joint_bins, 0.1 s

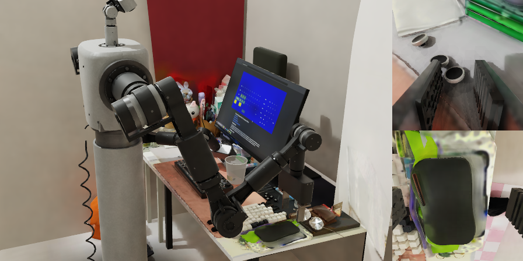R joints -70 74 101 -107 14 129 -7, 479 -438 95, 0 1 -100, 0 -100 -1, 80. L joints -97 -104 148 -83 47 100 -87, 533 186 19, 57 41 -71, 59 -81 1, 24. Camera -336 -1593 884, 35 87 -34, 93 -38 0

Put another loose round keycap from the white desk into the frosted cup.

128 128 128 128 128 128 128 255 128 129 128 128 127 128 128 73
